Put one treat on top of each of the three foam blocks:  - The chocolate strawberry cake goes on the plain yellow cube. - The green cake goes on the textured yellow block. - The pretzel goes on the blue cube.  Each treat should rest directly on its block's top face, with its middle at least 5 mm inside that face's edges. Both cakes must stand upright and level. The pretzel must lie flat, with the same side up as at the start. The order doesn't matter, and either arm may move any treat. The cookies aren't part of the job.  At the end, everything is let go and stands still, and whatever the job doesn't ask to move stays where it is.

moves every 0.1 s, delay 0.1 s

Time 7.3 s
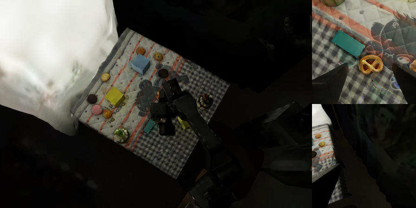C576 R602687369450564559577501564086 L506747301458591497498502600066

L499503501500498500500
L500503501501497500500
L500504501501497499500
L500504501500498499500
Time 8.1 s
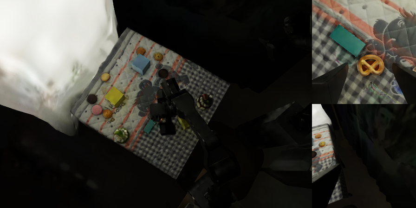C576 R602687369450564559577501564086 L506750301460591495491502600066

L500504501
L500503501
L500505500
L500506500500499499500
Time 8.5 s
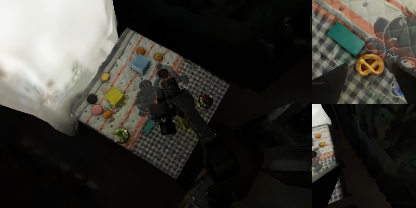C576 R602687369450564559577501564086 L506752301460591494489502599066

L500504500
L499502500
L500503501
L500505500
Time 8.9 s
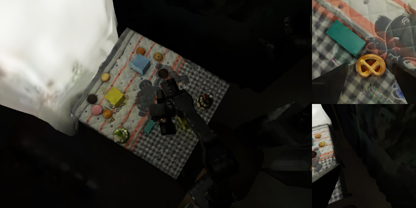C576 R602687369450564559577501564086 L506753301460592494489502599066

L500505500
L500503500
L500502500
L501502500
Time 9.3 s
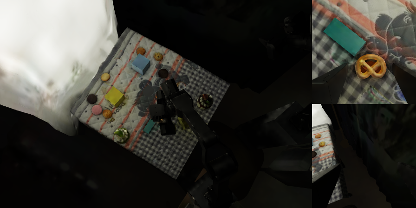C576 R602687369450564559577501564086 L506754301460592494489502599066

L500502501
hold
L500501501
L500501500
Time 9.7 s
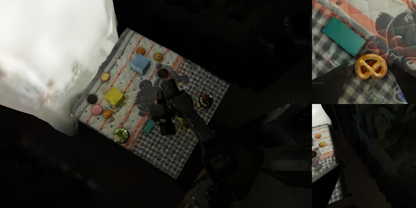C576 R602687369450564559577501564086 L506755301461592494489502599066

L499501500
L500502500
L500502501
L501502500
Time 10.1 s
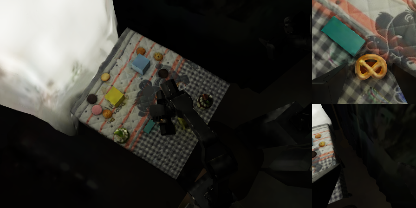C576 R602687369450564559577501564086 L506755301460592494489502599066

L500502500
hold
L500502500
L500500500
L500500500
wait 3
L500499500
L500500500500500500494
L500500500500500500494
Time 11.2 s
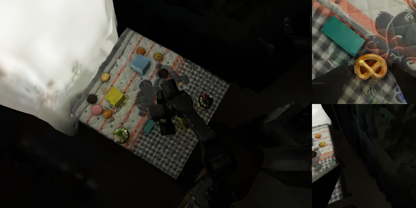C576 R602687369450564559577501564086 L506756301460592494489502599062

L500500500500500500489
L500499500500500500489
L500500500500500500489
L501500500500500500489
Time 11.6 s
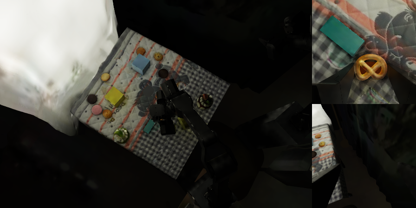C576 R602687369450564559577501564086 L506756302460592494489502599046

L501500500500500500494
L500501499500500500489
L500499500500500500489
L500500499500500500494
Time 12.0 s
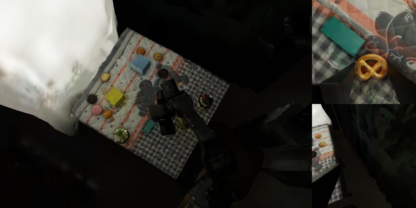C576 R602687369450564559577501564086 L506756301460592494488502599043

L500500500500500500489
L500500500500500500494
L500500501500500500494
L499499501500500500494
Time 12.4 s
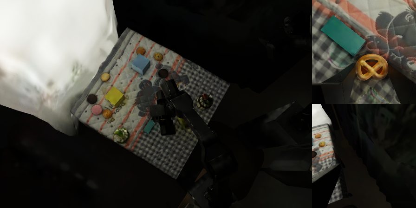C576 R602687369450564559577501564086 L506756301460592494488502599042

L500499500500500500505
hold
hold
hold
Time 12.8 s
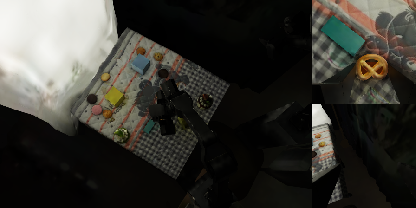C576 R602687369450564559577501564086 L506756301460592494489502599043

hold
L500484500
L500469499
L500460500
L500461499
L500477499
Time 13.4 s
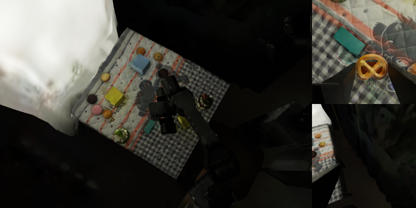C576 R602687369450564559577501564086 L506742301461592494489502599043

L500492499
hold
hold
L499501503500501500500
L496499512501505500500
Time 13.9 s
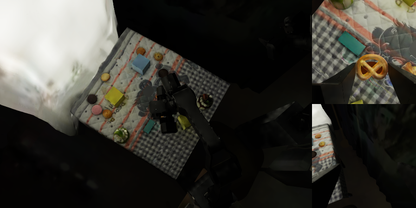C576 R602687369450564559577501564086 L506740302461592494489502599043

L492498524503510500500
L488497535504516501500
L486496544504520502500
L484495550504523504500
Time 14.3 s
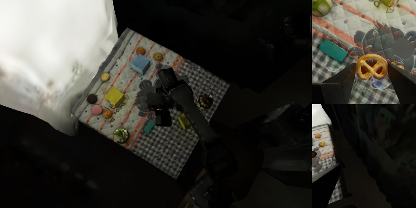C576 R602687369450564559577501564086 L502740314460592506508497600043

L482494555505525505500
L481493557505527507500
L481492556505528509500
L483491554505527511500
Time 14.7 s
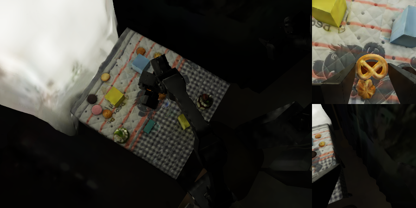C576 R602687369450564559577501564086 L495739334459588525540493591043

L484491550505526512500
L485490544504523513500
L487490538504520512500
L490491530504517511500
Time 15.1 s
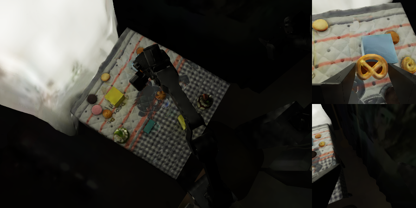C576 R602687369450564559577501564086 L487736355459578546572497569043

L494494522503513509500
L496496513501507506500
L499499505500503502500
hold
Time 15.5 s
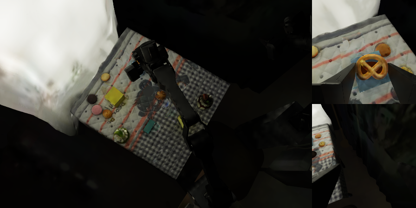C576 R602687369450564559577501564086 L485735361459574554580501560043

hold
hold
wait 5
L500505500
L501509501
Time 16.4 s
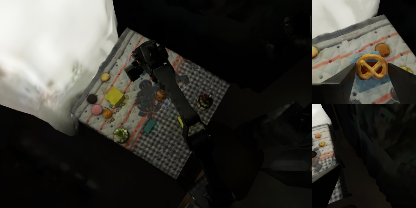C576 R602687369450564559577501564086 L485735361459574554580501559043

L500511501500499500500
L499509500
L500507500
L499506500
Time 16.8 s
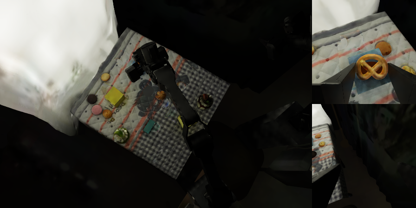C576 R602687369450564559577501564086 L486739362459574554580501559043

L499503500499500500524
L500501500499500500524
L499500500500500500515
hold
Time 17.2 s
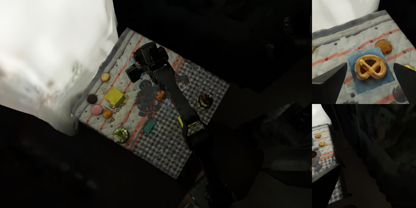C576 R602687369450564559577501564086 L485739362459574554580501560067

hold
hold
hold
L504495496500500500516
L506486493500499500516
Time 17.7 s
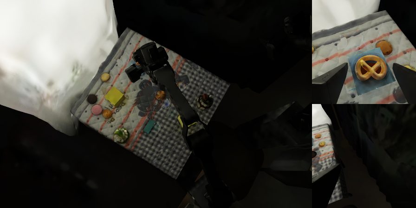C576 R602687369450564559577501564086 L486739361459574553580501560076

L510484492500500500510
L511485492
L507494495
L503498499
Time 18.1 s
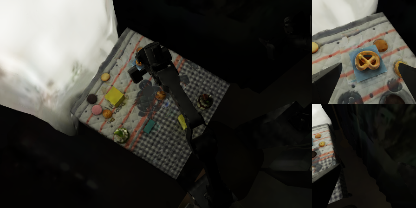C576 R602687369450564559577501564086 L489733359459574554581501559085

hold
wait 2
L503499499499501500500
L513499496497506500500
L527498492495513500500
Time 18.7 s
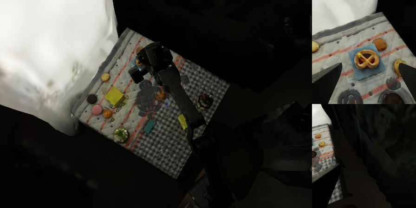C576 R602687369450564559577501564086 L491733358460575553581502558085

L540497487493519500500
L551497481492524500500
L559498474492528501500
L565499467492531500500
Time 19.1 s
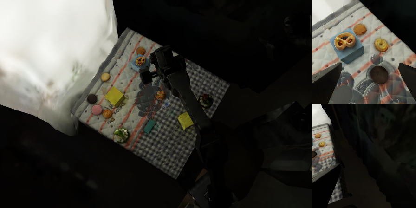C576 R602687369450564559577501564086 L510731351479580555596505529085

L567501460493533500500
L566502455495533499500
L563505453495532499500
L559505453497529499500
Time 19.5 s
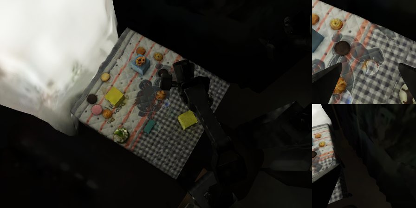C576 R602687369450564559577501564086 L534731336502584553599504489085

L551506455498526499500
L541506460500522499500
L530505469500516499500
L518503481500510499500
